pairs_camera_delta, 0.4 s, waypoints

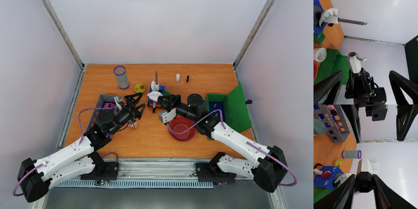R 20 -17 791, -82 -35 46, -13 -66 -74, 27. L -70 -18 770, 67 -64 37, -11 -58 -81, 77. Camera 966, -1 -51 -86

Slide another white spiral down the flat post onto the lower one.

R: position x=-11 y=-7 z=-14 rotation rx=+6.9 ry=-3.4 rz=-1.4 grip=-7 | L: position x=+0 y=+0 z=+0 rotation rx=+0.1 ry=+0.0 rz=+0.2 grip=+1
